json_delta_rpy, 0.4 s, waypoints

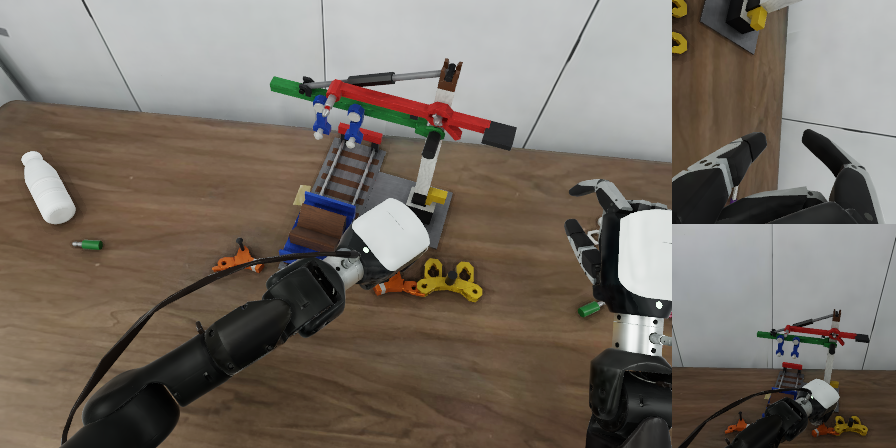R 527 -302 186, 75 26 -61, 62 6 79, 29, tips -9 130 178, -6 180 173, -12 129 110, -34 125 105, -51 127 109. L 491 -95 26, 0 -8 -100, 53 -85 7, 4, tips 49 145 166, 45 169 160, 41 132 105, 62 128 97, 78 128 96. Camera 170 -50 759, 46 6 -88, 12 -99 -1

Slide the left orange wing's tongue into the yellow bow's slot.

{"right": {"position": {"x": -0.1, "y": 0.1, "z": -0.1}, "rotation": {"roll": 0.1, "pitch": 0.0, "yaw": -0.1}, "grip": 0.32, "thumb": {"thumb_x": 0.0, "thumb_y": 0.3, "thumb_z": -0.1}, "index": {"index_x": 0.0, "index_y": -0.1, "index_z": 0.0}}, "left": {"position": {"x": 1.4, "y": -7.7, "z": 0.2}, "rotation": {"roll": -0.2, "pitch": -0.3, "yaw": 0.3}, "grip": 0.00, "thumb": {"thumb_x": 0.1, "thumb_y": -0.4, "thumb_z": 0.1}}}
